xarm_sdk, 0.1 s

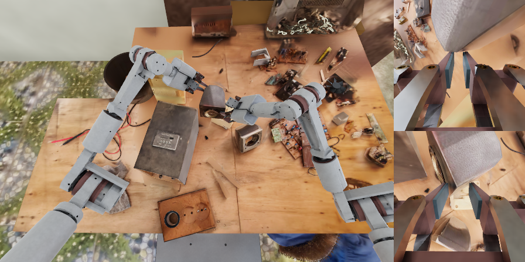R 643 -54 195, 46 31 -83, 82 -51 26, 32. L 739 35 204, 27 -52 -81, -60 57 -57, 14. Camera 309 42 814, 37 2 -93, 1 -100 -2
right.set_servo_cartesian([642.9, -53.8, 194.8, 162.9, -29.2, 66.5])
right.set_gripper_position(352)
left.set_servo_cartesian([739.5, 35.2, 203.7, -145.0, -8.9, -139.8])
left.set_gripper_position(147)

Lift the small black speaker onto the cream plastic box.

right.set_servo_cartesian([649.9, -94.7, 196.4, 163.0, -29.6, 69.3])
right.set_gripper_position(329)
left.set_servo_cartesian([737.4, -4.9, 204.7, -144.7, -9.3, -136.9])
left.set_gripper_position(136)
